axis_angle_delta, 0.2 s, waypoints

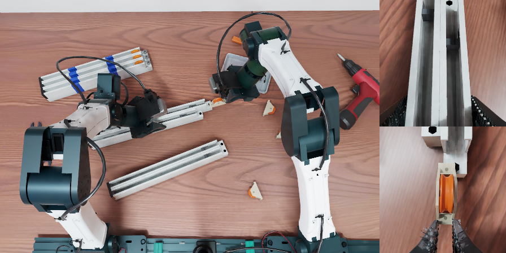R 419 -69 43, -20 44 -88, 95 31 -7, 13. L 356 132 40, 19 -68 -71, -96 -27 0, 42. Camera 21 10 900, 34 4 -94, 1 -100 -4

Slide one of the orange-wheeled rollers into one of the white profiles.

right position: 1.0 1.0 0.1; rotation: 0.86 -0.45 0.26 4.2; gripper: 0.0
left rotation: 0.13 -0.79 -0.59 0.1; gripper: 0.0
